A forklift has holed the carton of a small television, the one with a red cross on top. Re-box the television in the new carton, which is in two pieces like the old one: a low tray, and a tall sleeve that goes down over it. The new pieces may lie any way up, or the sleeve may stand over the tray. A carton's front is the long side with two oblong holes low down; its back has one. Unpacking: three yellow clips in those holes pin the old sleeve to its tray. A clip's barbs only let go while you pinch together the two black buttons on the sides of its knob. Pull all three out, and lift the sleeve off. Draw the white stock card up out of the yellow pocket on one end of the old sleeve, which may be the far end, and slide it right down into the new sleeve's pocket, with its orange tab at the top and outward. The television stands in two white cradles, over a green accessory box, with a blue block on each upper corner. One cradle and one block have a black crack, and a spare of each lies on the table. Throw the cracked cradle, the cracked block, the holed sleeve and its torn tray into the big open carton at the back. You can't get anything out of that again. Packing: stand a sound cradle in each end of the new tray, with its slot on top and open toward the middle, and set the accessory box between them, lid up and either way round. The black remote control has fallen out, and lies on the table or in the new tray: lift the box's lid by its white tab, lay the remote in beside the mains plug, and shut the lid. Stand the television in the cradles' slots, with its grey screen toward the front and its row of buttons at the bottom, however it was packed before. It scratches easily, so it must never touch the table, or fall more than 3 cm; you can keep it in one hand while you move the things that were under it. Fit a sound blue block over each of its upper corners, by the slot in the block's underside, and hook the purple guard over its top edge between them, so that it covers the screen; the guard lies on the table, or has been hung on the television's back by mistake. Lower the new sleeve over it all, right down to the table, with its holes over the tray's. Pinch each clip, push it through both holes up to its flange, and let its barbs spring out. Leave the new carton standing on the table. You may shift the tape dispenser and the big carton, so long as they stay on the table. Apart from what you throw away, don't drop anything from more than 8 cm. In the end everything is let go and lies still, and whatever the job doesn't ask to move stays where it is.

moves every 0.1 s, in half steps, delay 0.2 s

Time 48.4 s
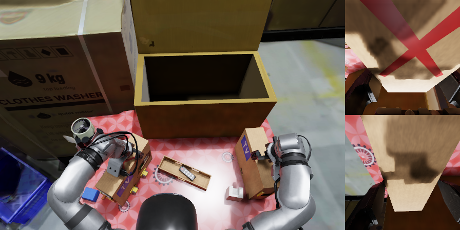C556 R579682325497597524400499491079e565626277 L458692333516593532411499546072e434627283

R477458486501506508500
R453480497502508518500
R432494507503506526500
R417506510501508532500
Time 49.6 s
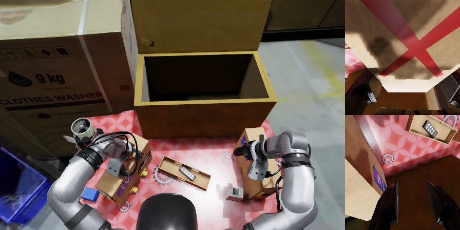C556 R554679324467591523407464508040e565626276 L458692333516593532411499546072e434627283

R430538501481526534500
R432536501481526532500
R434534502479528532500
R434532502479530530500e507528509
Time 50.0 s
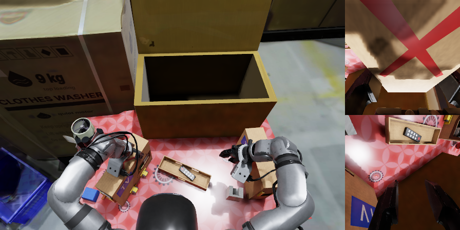C556 R541687323451585519420448528040e566629279 L458692333516593532411499546072e434627283

R434530500477532528500e509528507
R430518505479530530500
R430512507481530528500
R432518503479530528500
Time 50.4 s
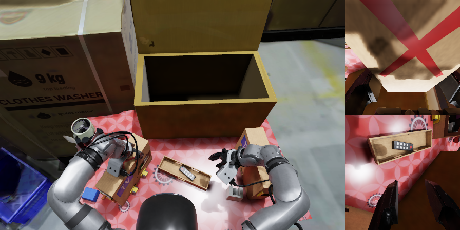C556 R532694322443581517433443548040e566633281 L458692333516593532411499546072e434627283

R436522498476532526500
R438524498474534525500
R438520498474534525500
R440520498474534525500e495524515
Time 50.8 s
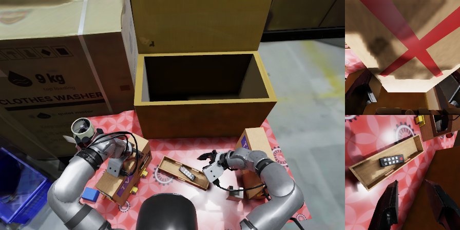C556 R520698322435574517451442566040e564635284 L458692333516593532411499546072e434627283

R439520496474534523500e495526513
R435514496474534523500
R431508497476532522500
R435512494474534523500
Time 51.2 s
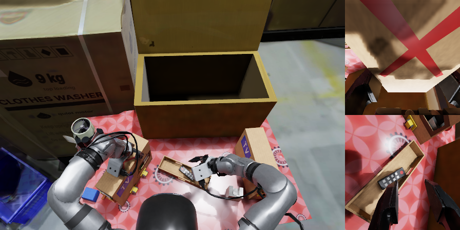C556 R511704321431569519473450582040e563639287 L458692333516593532411499546072e434627283

R439514494474534521500
R439512492474536521500
R439512492474536519500
R439512492474534519500
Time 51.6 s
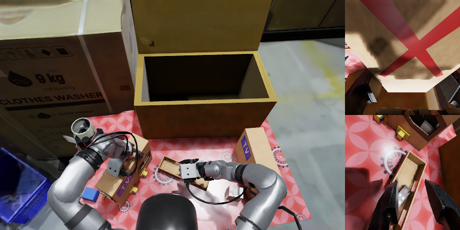C556 R500707321427565524496461592040e559643291 L458692333516593532411499546072e434627283

R439512490474534519500
R439510492474536519500e479540512
R437510490474536519500e475544512
R437508494475532516500
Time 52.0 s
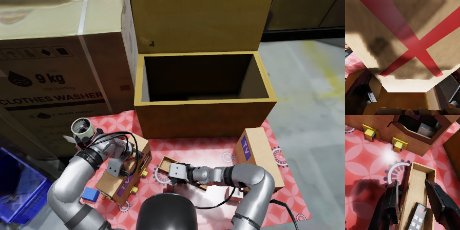C556 R489711319427562529518477596040e554648294 L458692333516593532411499546072e434627283

R451498497485522513500
R464500502489518509500
R468502501491514507500
R466504499491510507500
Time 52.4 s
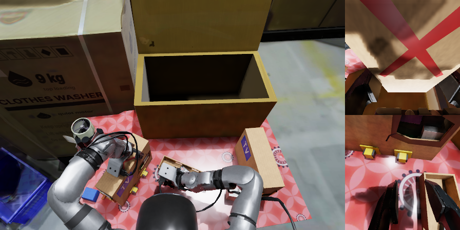C556 R480714318428561534536491593040e549655296 L458692333516593532411499546072e434627283

R472500503495510507500
R476498502495508507500
R478496500495506507500
R480498500497506506500
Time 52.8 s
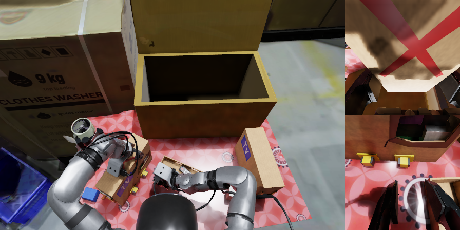C556 R476716319429561536542496591040e546658297 L458692333516593532411499546072e434627283

R480498498497506506500
R478496498497506506500
R480492500497504506500
R486490499499502506500
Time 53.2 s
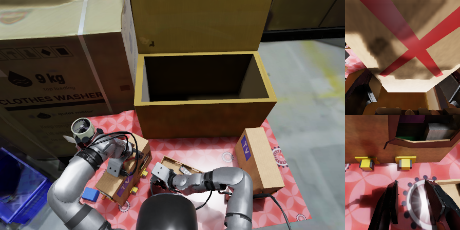C556 R474717319430561537546498589040e544660297 L458692333516593532411499546072e434627283

R492490499
R491488495
R490488497
R490488497
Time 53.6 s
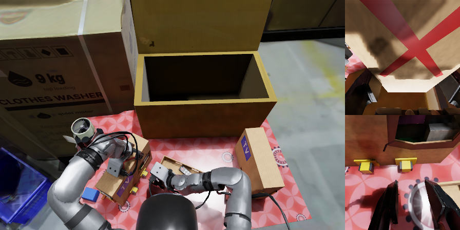C556 R473718319430561538547499588040e543661297 L458692333516593532411499546072e434627283

R490488497
R490488497
R490488497
R489488495
R491490495
R496494496
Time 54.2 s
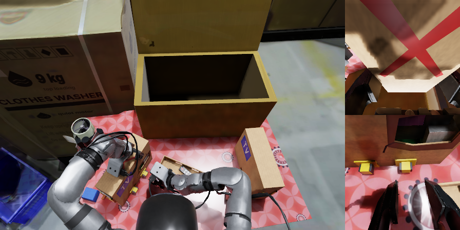C556 R472717319430560538547500588040e543661297 L458692333516593532411499546072e434627283

R496496498
R496496498
R498496498
R498496498
R498496498
R498496498
R498496498
R498496498
R498496500
hold
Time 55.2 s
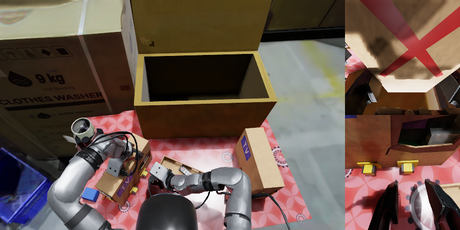C556 R472716319429560537547500588040e543661297 L458692333516593532411499546072e434627283

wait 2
R487508507
R475514512498500502500
R475514512
R483514514
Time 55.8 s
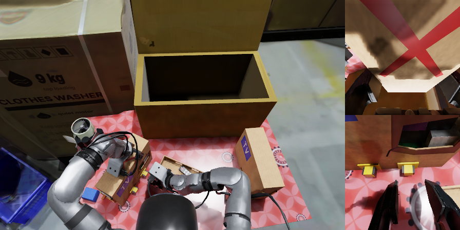C556 R470717319429559538547500588040e542661298 L458692333516593532411499546072e434627283

R485514512
R485516510
R489512509
R491510507
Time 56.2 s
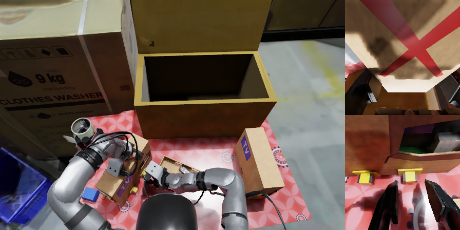C556 R466719321428559537547501588040e538664298 L458692333516593532411499546072e434627283

R491510507
R490510505
R490510505
R494508503
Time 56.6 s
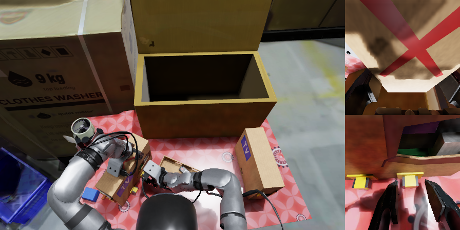C556 R465721322428559537547501588040e535665297 L458692333516593532411499546072e434627283

R496506502
R498502500500500500460
R498502498500500500460
R498502498500500500476
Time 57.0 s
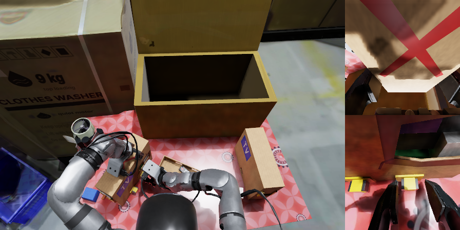C556 R464722323428559538547501588032e534666297 L458692333516593532411499546072e434627283

R498502498500500500485
R498502498500500500485
R498502498500500500485
hold
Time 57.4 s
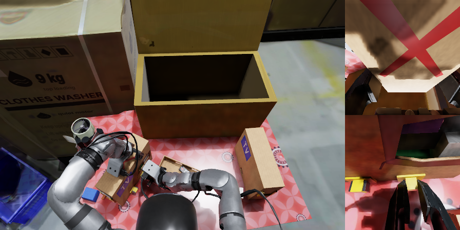C556 R464722323428559537547501588016e535666297 L458692333516593532411499546072e434627283

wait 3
R523500486
R546500473
R543486472500494498490
R528470479502490498490
R526472475502482496490
R537486472501478494490
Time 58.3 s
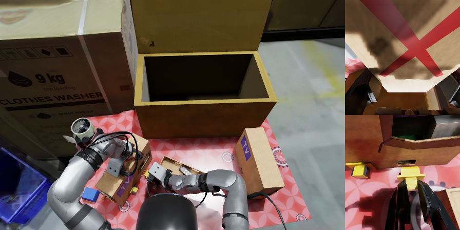C556 R470721320429559538548502588016e541664297 L458692333516593532411499546072e434627283

R553494465501470490490
R558494460501466490490
R566494457501464490490e556472480
R568494451501462490490e558474476
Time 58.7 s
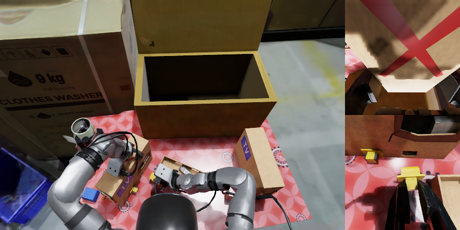C556 R478718316426561529536500593016e547659296 L458692333516593532411499546072e434627283

R545496465501472492490
R543494464501472492490
R554494461501468490490
R551494469501474490490
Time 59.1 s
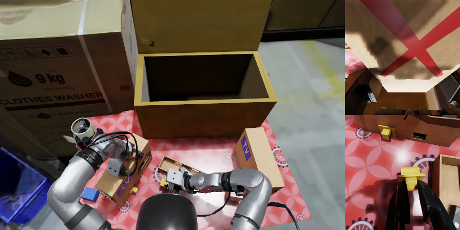C556 R488717309426565515518498598016e556654293 L458692333516593532411499546072e434627283

R551494463501472490490
R560494458501470490490
R557494464501474490490
R554494459501472490490
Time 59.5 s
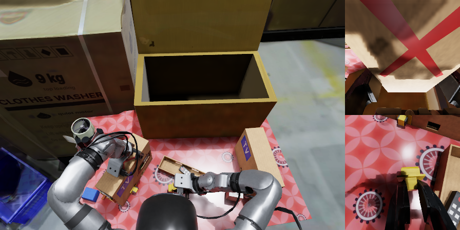C556 R497715304428569504502497600016e561650290 L458692333516593532411499546072e434627283

R560492456501470488490e533482463
R557494462501474490490e531486465
R556494460501472488490
R562492456501468488490
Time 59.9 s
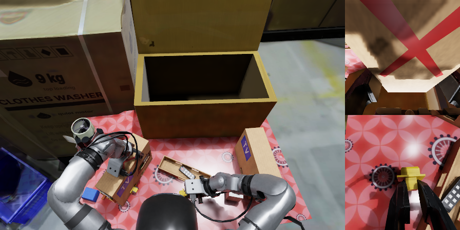C556 R508714298433574494486496599016e566645285 L458692333516593532411499546072e434627283

R556494460499474488490
R556500456499472488490
R562502454499470486490
R558502460499476486490
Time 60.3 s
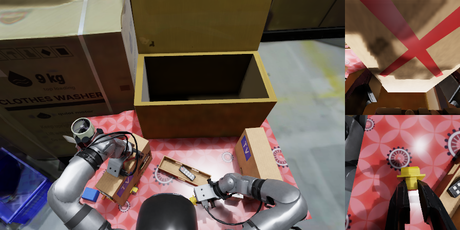C556 R518712292439578484470497595016e570642279 L458692333516593532411499546072e434627283

R547514463499480488490
R539524468499484490490
R535526472499486490490
R534524479499490490490
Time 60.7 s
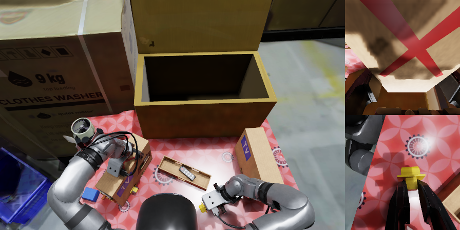C556 R526713286448582476456498590016e572641275 L458692333516593532411499546072e434627283

R525518484497494494490e507510489
R517518486e505514493
R508516495
R506516499
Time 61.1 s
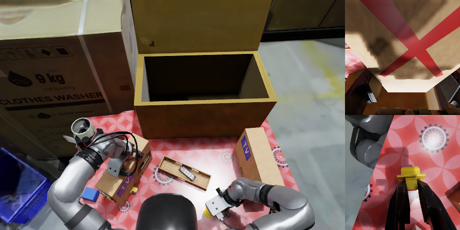C556 R531717282453584472450501587016e572642275 L458692333516593532411499546072e434627283

R504518496
R506518495
R506518495
R505514493
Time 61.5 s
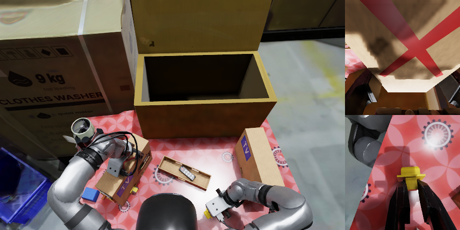C556 R531720282453584472450500586016e572644275 L458692333516593532411499546072e434627283

R505510493
R505506493
R505504493
R505502491
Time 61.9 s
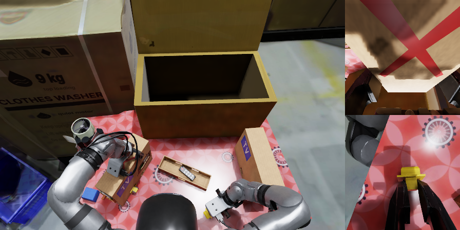C556 R531721283453584473450500586016e572645276 L458692333516593532411499546072e434627283

R505502491
R505502491
R505502491
R505502491
R505502491
R503502494
R503502494
R502502498
hold
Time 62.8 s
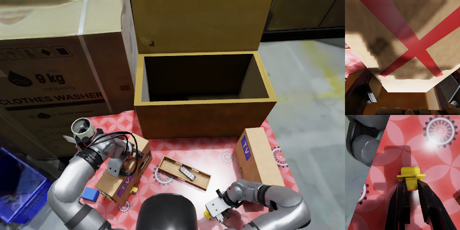C556 R531722282453584472450501587016e572645276 L458692333516593532411499546072e434627283

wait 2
R502502498500502500524
R502502498500502500524
R502500500500500498518
hold
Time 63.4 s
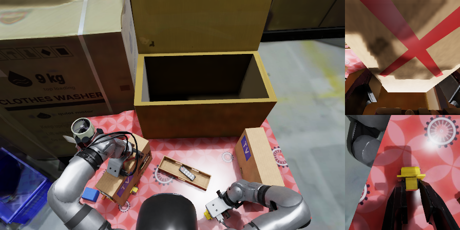C556 R531722282453584472450501587028e572645276 L458692333516593532411499546072e434627283

hold
hold
hold
hold
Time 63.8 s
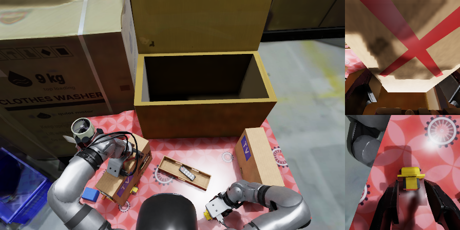C556 R531722282453584472450501587038e572645276 L458692333516593532411499546072e434627283

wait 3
R513476507
R525454514
R516446519501504506500
R500450518499506510500
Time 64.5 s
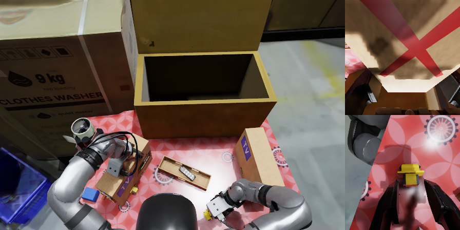C556 R533720283455585473450501587038e572644275 L458692333516593532411499546072e434627283

R478466520499514514500
R460478524500520518500
R442492524498524522500
R430500523498528524500
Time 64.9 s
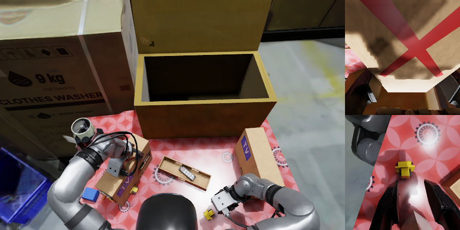C556 R534712286450583475454499589038e574641272 L458692333516593532411499546072e434627283

R422506522499530526500
R416506522499534526500
R414508522499534528500e494540521
R414508522499534526500e494546519
